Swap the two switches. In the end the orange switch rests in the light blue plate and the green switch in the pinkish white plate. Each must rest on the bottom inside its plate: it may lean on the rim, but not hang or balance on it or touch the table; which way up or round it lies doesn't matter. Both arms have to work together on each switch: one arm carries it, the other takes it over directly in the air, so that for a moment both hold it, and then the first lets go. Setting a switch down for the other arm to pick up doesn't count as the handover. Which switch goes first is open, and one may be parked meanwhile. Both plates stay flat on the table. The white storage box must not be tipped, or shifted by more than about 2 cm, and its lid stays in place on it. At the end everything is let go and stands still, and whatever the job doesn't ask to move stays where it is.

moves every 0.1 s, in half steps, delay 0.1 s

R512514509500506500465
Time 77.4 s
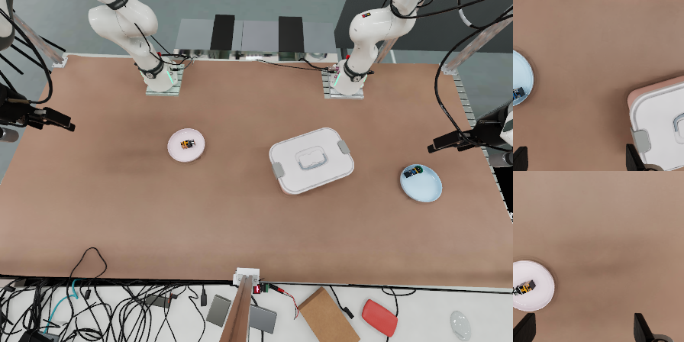C571 R355632327497599513400496506089e364566437 L635634312495600508400496493089e630568425

R525528516498510500465
R542546527498522502465
R558558536494530502481
R567560548494534502500
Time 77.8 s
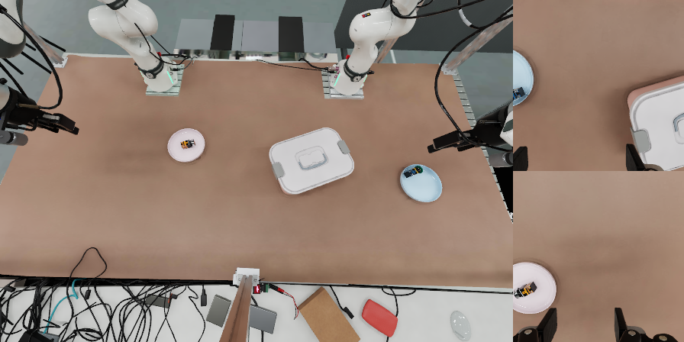C571 R358638328497599514401495512054e364566438 L635634312495600508400496493089e630568425

R552538543492526500500
R549536547492526500500
R551540547492530498500
R559550552492534498500
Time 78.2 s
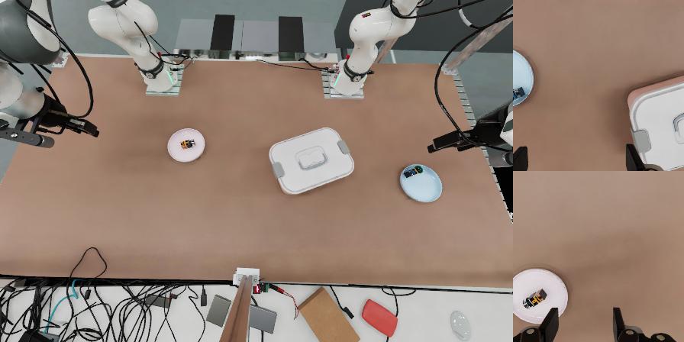C571 R366646333497599513403494525054e365565443 L635634312495600508400496493089e630568425

R548538543492526498500
R550540543492528498500
R554542543492532498500
R561552548490536497500
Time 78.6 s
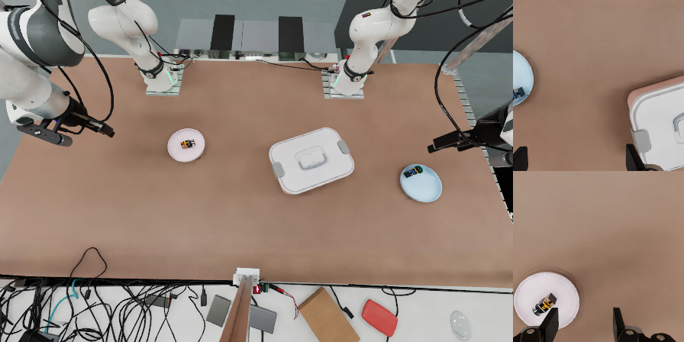C571 R372654337498599512408493538054e365564447 L635634312495600508400496493089e630568425

R550536541492526498500
R550540543492528498500
R552542543492530498500
R557550546492536498500
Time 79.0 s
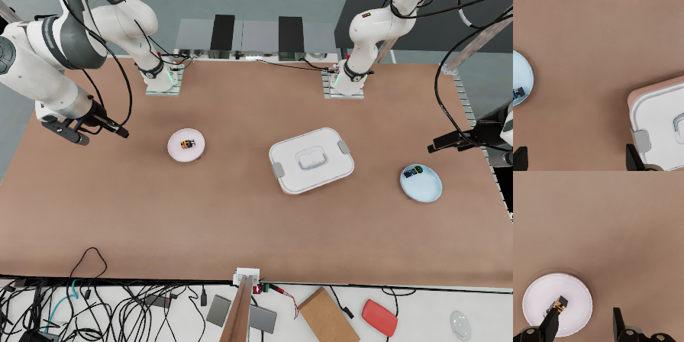C571 R379662342498599510413494549054e365563450 L635634312495600508400496493089e630568425

R546536539492528498500
R548540539492528498500
R550542539492530498500
R556550543492536498500
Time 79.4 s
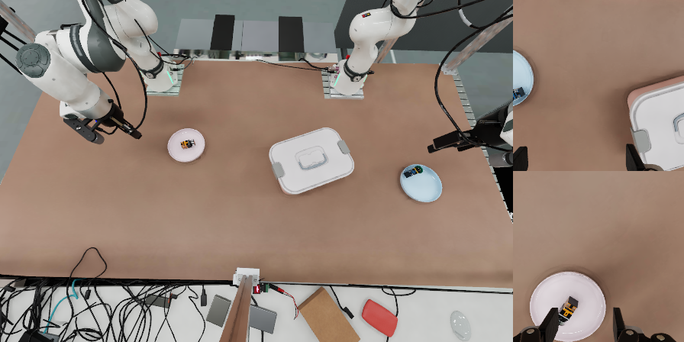C571 R386671346499600508421494561054e366563452 L635634312495600508400496493089e630568425

R544536537494528498500
R544540539492528498500
R546542537492530498500
R552552541492536498500
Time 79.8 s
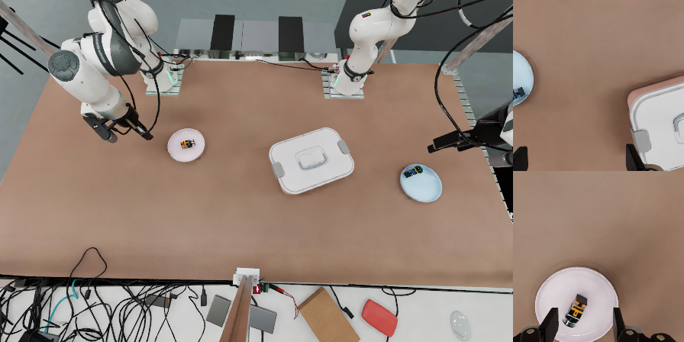C571 R392679350499600507429495571054e367563453 L635634312495600508400496493089e630568425

R540536536494528498500
R542542535494528498500
R542548533492530498500
R548560533492536498500
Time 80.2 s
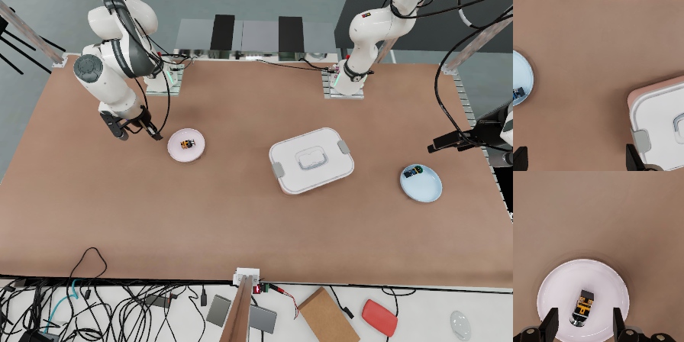C571 R398687355499600504439496579054e368563453 L635634312495600508400496493089e630568425

R538548528494528498500
R538556526496528498500
R539564520496530498500
R541572518496534498500
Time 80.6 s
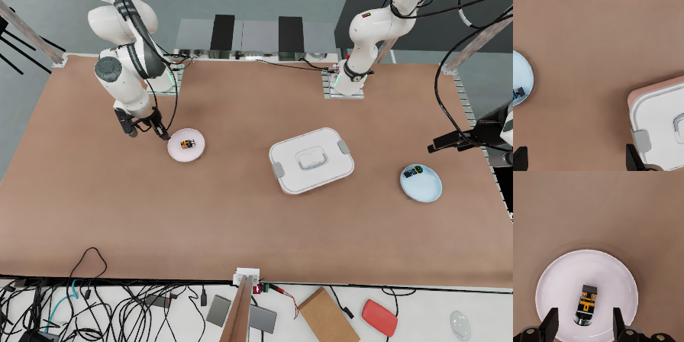C571 R403695359499600502450498587054e369563452 L635634312495600508400496493089e630568425

R535562516498528498500
R527558512498520498500
R520550505498514500500
R514546503498512500500
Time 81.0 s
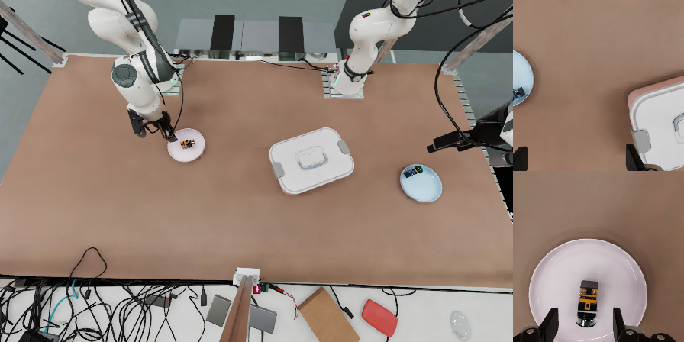C571 R407704361500600501460499591054e371564447 L635634312495600508400496493089e630568425

R512542501498510500500
R510536501498508500500
R508530500496506502500
R506524500496504502500
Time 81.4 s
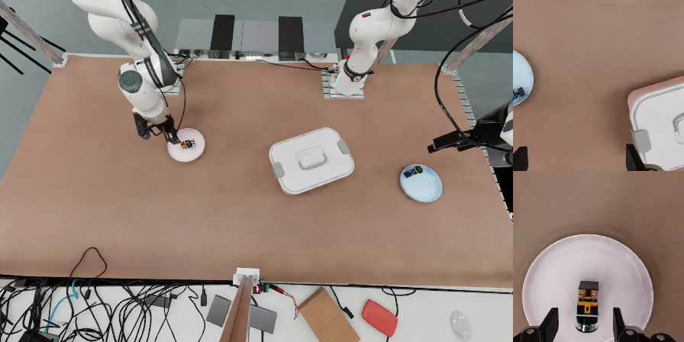C571 R408710362501600502462499593054e372565442 L635634312495600508400496493089e630568425

R506522500
R506522500498504502500
R506522500498506502500
R506516500
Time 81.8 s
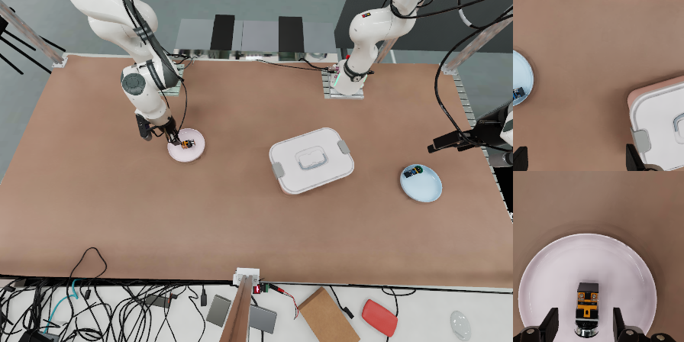C571 R408713362500600501463499593054e373566440 L635634312495600508400496493089e630568425

R506512500
R506506498
R506504498
R504502498
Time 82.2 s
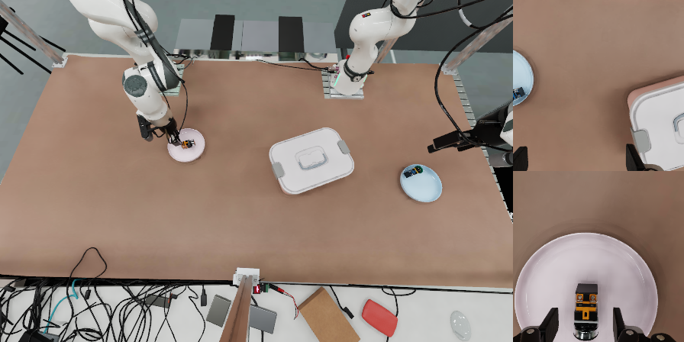C571 R408714362500600502464499593054e373566439 L635634312495600508400496493089e630568425

R504502498
R504502500
R502502500
hold
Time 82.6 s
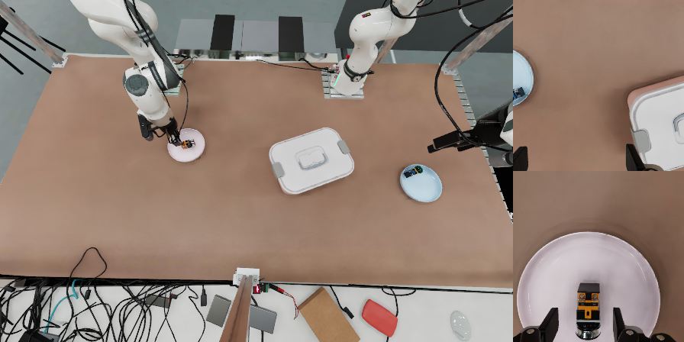C571 R409714362500600500465500594054e373566439 L635634312495600508400496493089e630568425

hold
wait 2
R498508500
R496516498
R496532498
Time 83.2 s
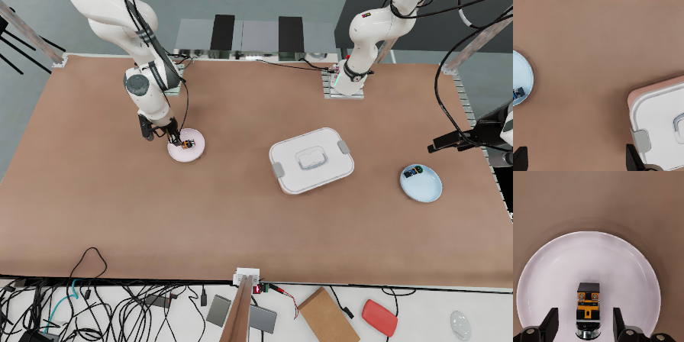C571 R409714362500600500465500594054e374566438 L635634312495600508400496493089e630568425

R496546498500504500500
R494540498
R494540498
R492534496
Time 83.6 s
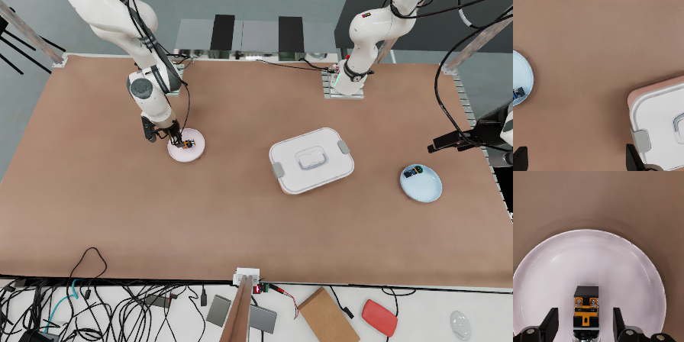C571 R409720363500600500466500594054e374568434 L635634312495600508400496493089e630568425

R492530494
R494524494
R494520492
R496518492
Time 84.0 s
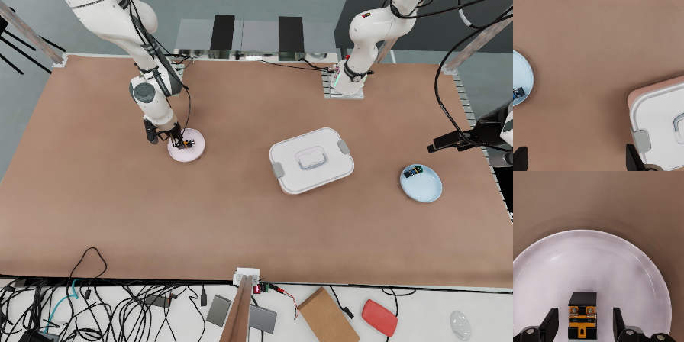C571 R409725363500600500466500594054e375569430 L635634312495600508400496493089e630568425

R496518492
R496516492
R497516490
R497514490
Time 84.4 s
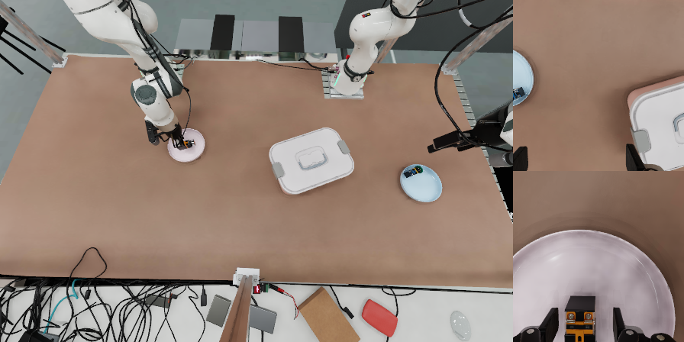C571 R409727363500600500466500594054e375570427 L635634312495600508400496493089e630568425

R499510490
R499506490
R499502490
R499500488
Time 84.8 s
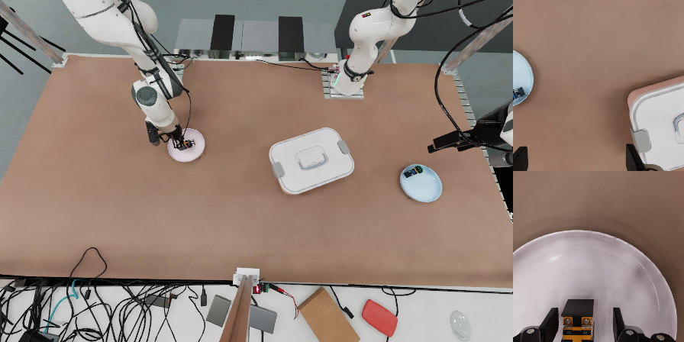C571 R409728363500600500466500594054e376571426 L635634312495600508400496493089e630568425

R499498488
R499500490
R500500494
hold
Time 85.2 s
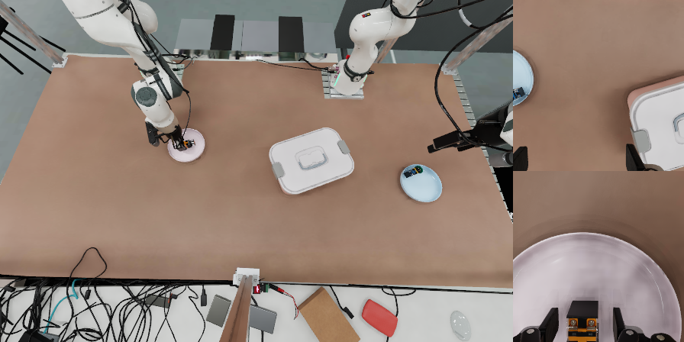C571 R409728362500600499467501594054e376571426 L635634312495600508400496493089e630568425

hold
hold
hold
hold
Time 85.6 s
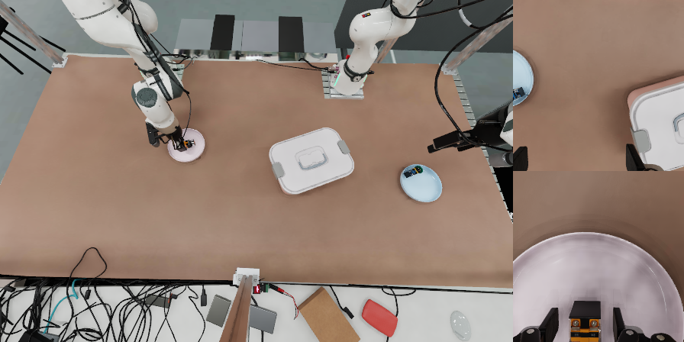C571 R409729362500600500467500594054e376571425 L635634312495600508400496493089e630568425

hold
hold
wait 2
R498498500500500500460
R498498500500500500460
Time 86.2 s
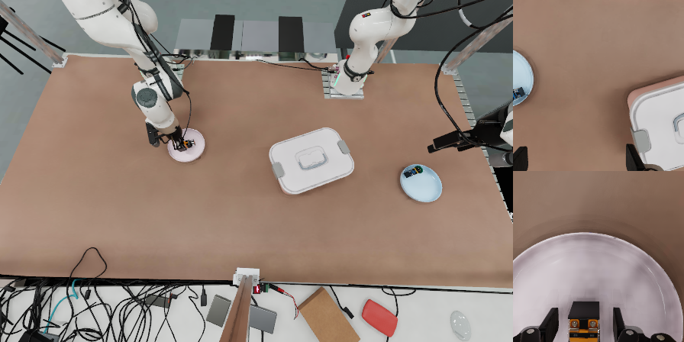C571 R409729362500600500467500594054e376571425 L635634312495600508400496493089e630568425

R498498500500500500460
R498498500500500500463
R498498500500500500471
R498498500500500500471
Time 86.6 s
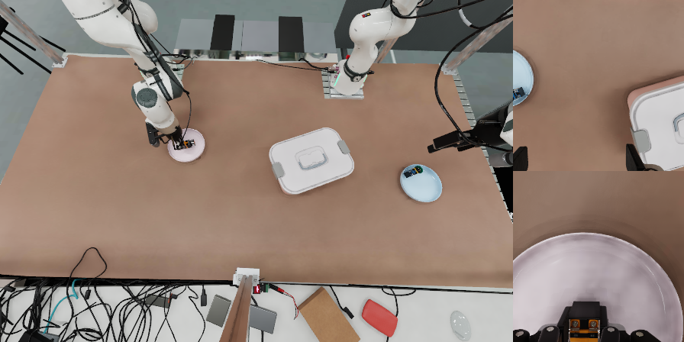C571 R409729362500600500467500594029e376571425 L635634312495600508400496493089e630568425

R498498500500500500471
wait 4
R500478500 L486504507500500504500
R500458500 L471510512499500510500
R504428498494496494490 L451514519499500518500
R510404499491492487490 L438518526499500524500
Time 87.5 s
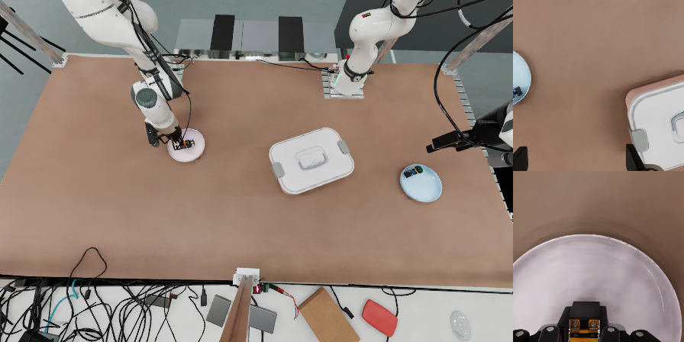C571 R408726361499600500467500594029e375570428 L633636312492599509401492492089e630568426

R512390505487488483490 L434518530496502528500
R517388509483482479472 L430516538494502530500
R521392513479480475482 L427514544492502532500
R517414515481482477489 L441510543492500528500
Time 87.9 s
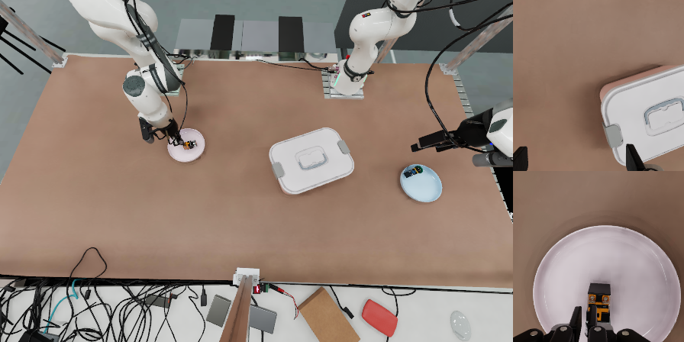C571 R413711358510599494462510592000e373566440 L622639315477597509403478492089e630567428

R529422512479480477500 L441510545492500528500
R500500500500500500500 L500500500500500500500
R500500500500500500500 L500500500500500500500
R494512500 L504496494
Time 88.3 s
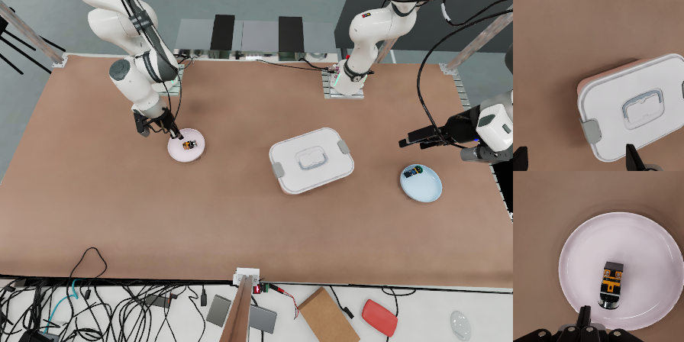C571 R415704358516598490458516589000e371564449 L617641318470595509405471492089e629566431

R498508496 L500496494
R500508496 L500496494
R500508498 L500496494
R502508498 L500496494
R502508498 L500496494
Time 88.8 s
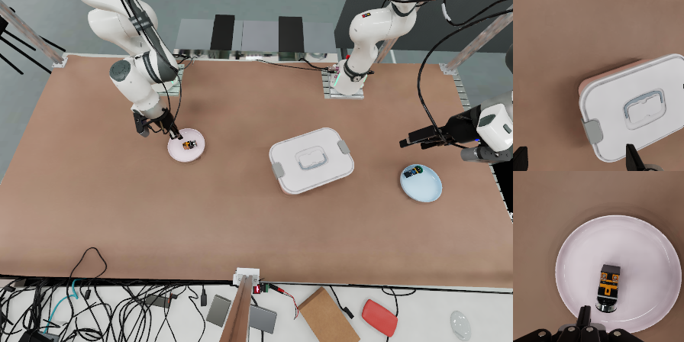C571 R414704358516598490459516590000e372564448 L617641318470595509405471492089e629566431

R504506496 L500496494
R504502496 L500496494
R502500494 L500498496
R502498494
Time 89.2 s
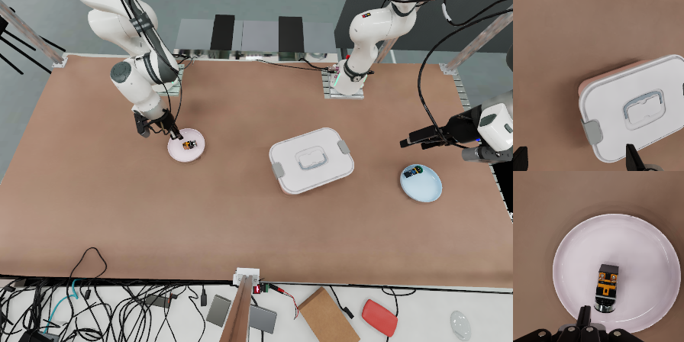C571 R415705359516598491459515590000e372564447 L617640317470595508405471493089e630566430

R500498496
hold
hold
hold
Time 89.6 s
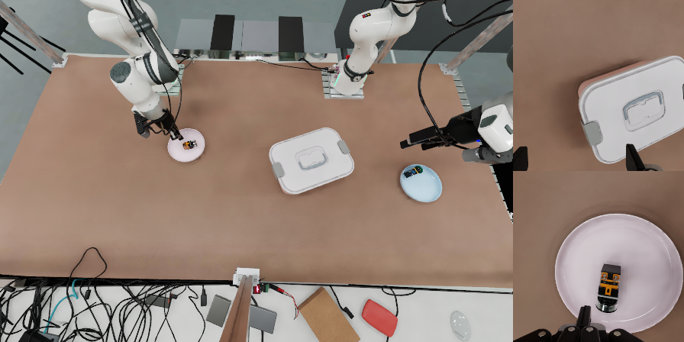C571 R415704358516598490458516590000e372564447 L617640317470595508405471492089e630566430

hold
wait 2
R492508506502502504540
R483514511506504506540
R477536515511510515540
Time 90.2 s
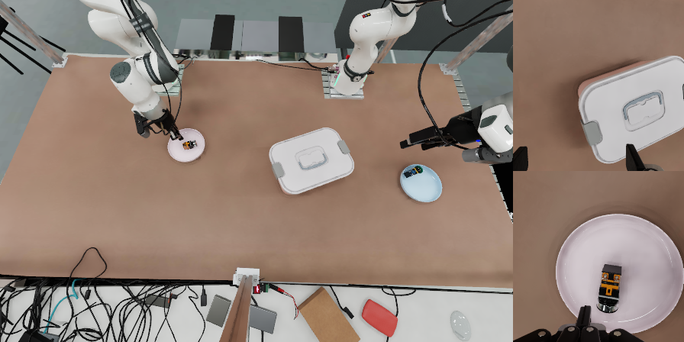C571 R414705358516598491459516590013e372564446 L617640317470595508405471492089e630566430

R475556517515516523540
R481574517518520527528
R489580511521520525515
R496560504515516517500
